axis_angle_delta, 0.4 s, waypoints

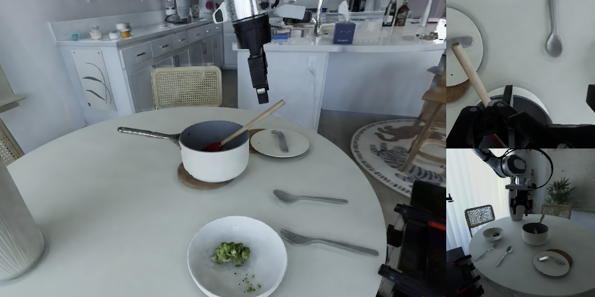R 540 -26 257, -19 -11 -98, -45 89 -1, 77. Camera 276 492 450, 52 -69 -50, -81 -59 -3

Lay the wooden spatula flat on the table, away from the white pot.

position: 5.8 -6.3 -2.1; rotation: -0.24 0.42 0.87 12.6; gripper: 7.8
